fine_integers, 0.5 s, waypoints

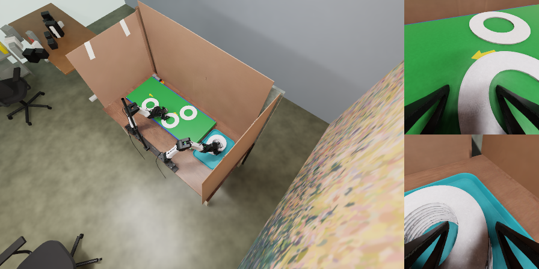R 466 -582 54, 70 -37 -61, -47 -88 0, 78. L 393 130 68, 75 -27 -61, -34 -94 1, 78. Camera -278 -984 2001, 34 30 -89, 66 -75 0
46570,-58152,5382,25639,-6427,12636,7775,39320,12959,6765,26421,-4490,13065,7828

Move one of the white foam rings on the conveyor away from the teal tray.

46553,-58159,5402,25639,-6427,12636,5879,39327,12949,6760,26403,-4493,13088,5904
